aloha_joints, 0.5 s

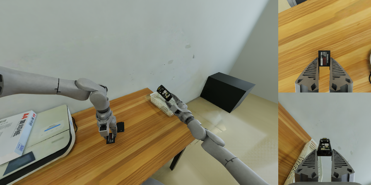R joints -54 -32 -15 -90 -25 6 -5, 687 -222 155, 97 25 -6, 19 -55 81, 66. L joints -48 55 125 -109 19 -22 -59, 423 205 54, 0 0 -100, -17 99 0, 48. Base. Camera 54 27 666, 81 -1 -58, -1 -100 0
[-0.835, 0.956, 2.190, -1.911, 0.326, -0.388, -1.025, 0.40, -0.942, -0.558, -0.255, -1.578, -0.437, 0.102, -0.094, 0.55, 0.000, 0.000, 0.000]

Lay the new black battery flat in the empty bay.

[-0.859, 0.923, 2.200, -1.895, 0.288, -0.392, -1.029, 0.34, -1.149, -0.291, -0.283, -1.910, -0.268, -0.194, -0.084, 0.21, 0.000, 0.000, 0.000]
